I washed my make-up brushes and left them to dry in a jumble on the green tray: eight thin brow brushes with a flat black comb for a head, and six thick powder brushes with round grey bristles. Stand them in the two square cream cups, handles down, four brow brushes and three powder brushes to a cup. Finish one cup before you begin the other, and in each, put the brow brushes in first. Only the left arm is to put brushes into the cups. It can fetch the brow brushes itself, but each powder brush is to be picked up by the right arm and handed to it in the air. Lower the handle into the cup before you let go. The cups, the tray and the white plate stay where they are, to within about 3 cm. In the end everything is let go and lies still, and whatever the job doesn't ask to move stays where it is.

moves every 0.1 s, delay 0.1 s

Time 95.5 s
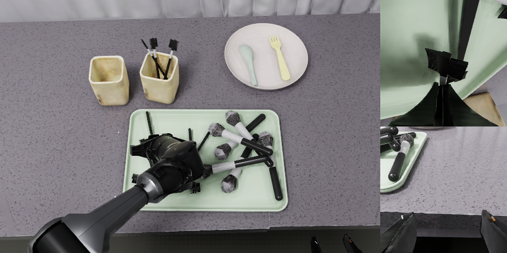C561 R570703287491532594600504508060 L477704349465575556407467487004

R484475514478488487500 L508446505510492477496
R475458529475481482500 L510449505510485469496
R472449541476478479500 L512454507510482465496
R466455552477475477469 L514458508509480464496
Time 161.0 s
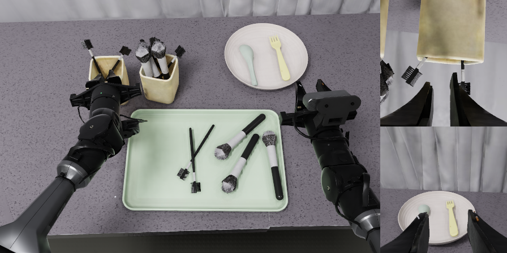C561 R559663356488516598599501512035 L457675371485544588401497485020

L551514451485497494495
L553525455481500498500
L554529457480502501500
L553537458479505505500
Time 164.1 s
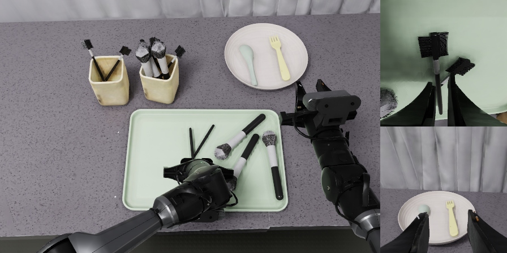C561 R559663356488516598599501512035 L499708332485584552402480504016

L503509506
L503504505
L502504503
L502504503
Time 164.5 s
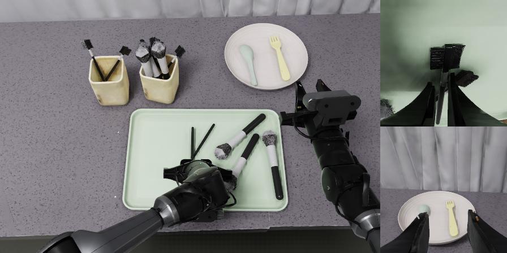C561 R559663356488516598599501512035 L499709332486584553402481504016

L502504503
L502504503
L502504502
L501504501
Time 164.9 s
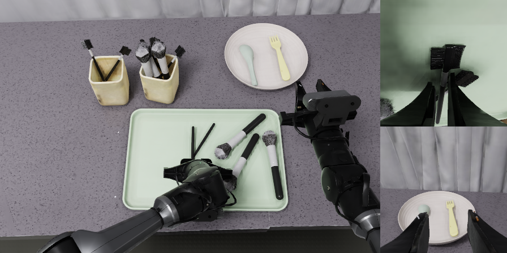C561 R559663356488516598599501512035 L499709333487583554402482504016

L501504500500500501483
L500504500499500501483
L501505498
L501504498
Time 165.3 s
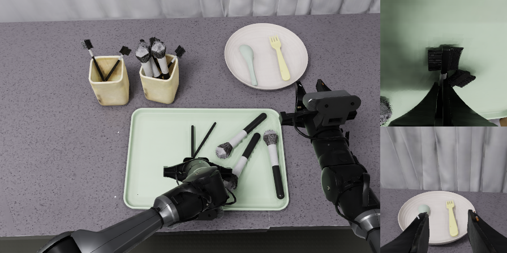C561 R559663356488516598599501512035 L499709334486583555402481504004

L501504498
L501504498
L501504498
L501504498
L501504498
L501504498
L501504498
L501504498
L501504498
L500497499499500500496
L499489500
L499476500500500500496
L499463499
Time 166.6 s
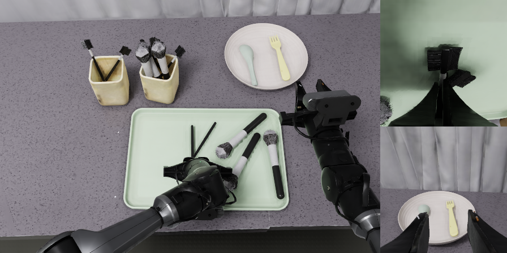C561 R559663356488516598599501512035 L500708334487583554402482504004

L492449505502492490496
L485442511503484480496
L480441517504476473496
L478443520504472470496
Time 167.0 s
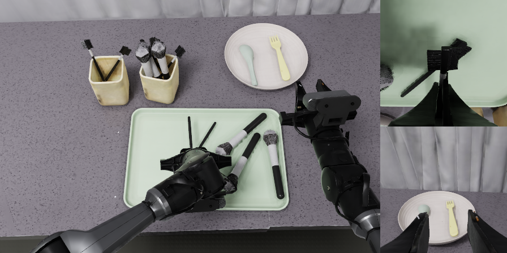C561 R559663356488516598599501512035 L498696337492584554401496491004

L479448519503471469496
L481451518503472468496
L482451518503472468496
L483451519503472467496
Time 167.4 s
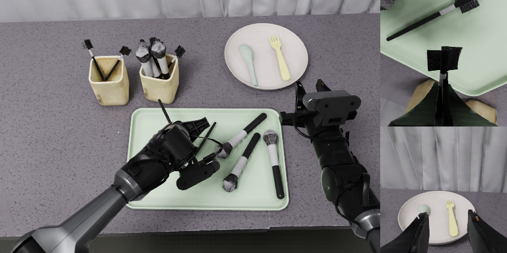C561 R559663356488516598599501512035 L490686345498585553413524458004

L484450520503473466496
L484451519503473466496
L485450519504474466496
L485449519504474465496
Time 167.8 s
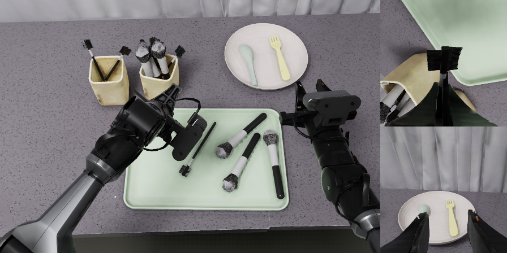C561 R559663356488516598599501512035 L484677353506584554442547433004

L486449520504474464496
L486448521505474463496
L487448522505475463496
L488449524505476463496
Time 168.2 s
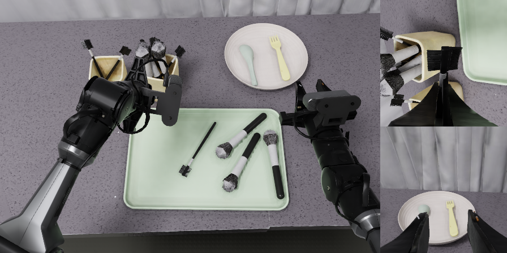C561 R559663356488516598599501512035 L477667361514581557484559421004

L488451526506476462496
L488454527505477462496
L488455529505478461496
L488453531506478461496
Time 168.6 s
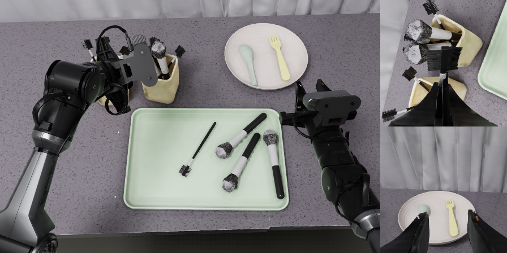C561 R559663356488516598599501512035 L469659371522576562528556422004

L487454533506479460496
L487455534507479459496
L486459536507480459496
L486461537506480459496
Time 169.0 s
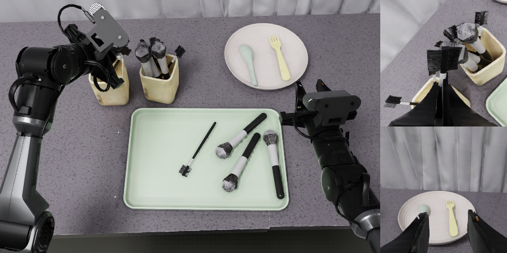C561 R559663356488516598599501512035 L461656383529568567566536434004

L490464533507485464496
L494465526507488469496
L501464517509493477496
L505462511510496483496
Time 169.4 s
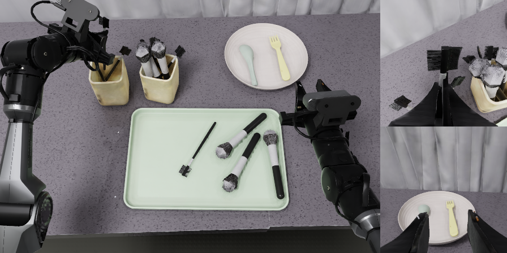C561 R559663356488516598599501512035 L454658393534563570584512448004

L508458505512499488496
L509456501513500490496
L509455499513501492496
L509455499513501493496
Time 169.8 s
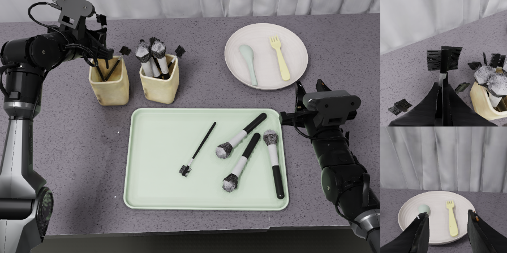C561 R559663356488516598599501512035 L453659395535562570586508449004

L508453498513501493496
L509453498513501493496
L507459497511501494496
L505471497508501497496
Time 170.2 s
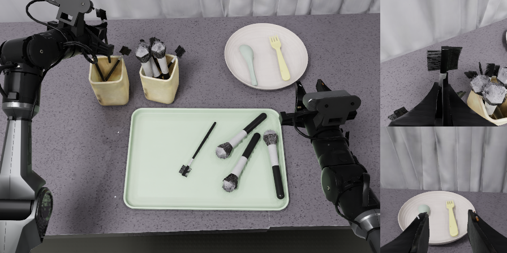C561 R559663356488516598599501512035 L455650395539554575586508450004

L502484498504500498496
L501495500
hold
hold
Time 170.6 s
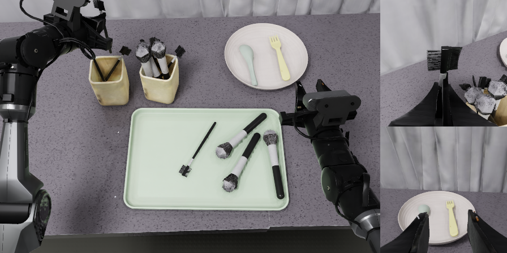C561 R559663356488516598599501512035 L455647395539551576586508450004

hold
L499517500499500500496
L498534501497500500496
L498550502496500501496
L497557502495500501496
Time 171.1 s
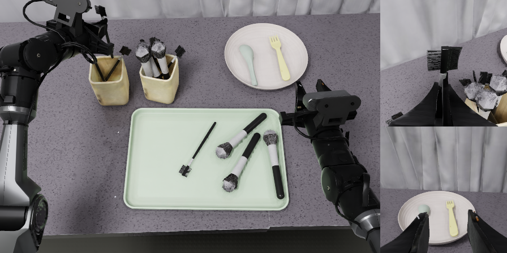C561 R559663356488516598599501512035 L455658395539554575586506450004

L497556501495500502496
L498552500495500501496
L499543499496500501496
L499536498496500501496
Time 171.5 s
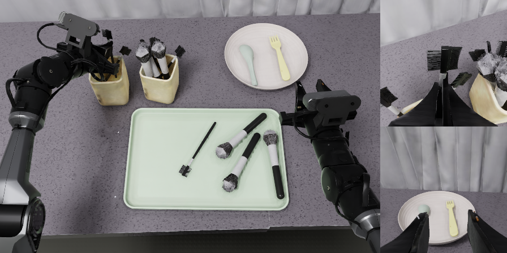C561 R559663356488516598599501512035 L455673395538557572587505450004

L500526497497501501496
L501519497497501501496
L501513497
L502510497
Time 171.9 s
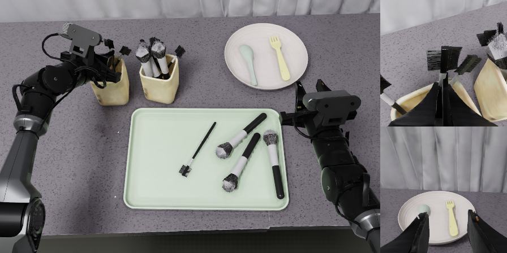C561 R559663356488516598599501512035 L454678395537558572587505451004

L502509496497502500518
L502509496497502500518
L502510496497502500512
L502510496497501500500
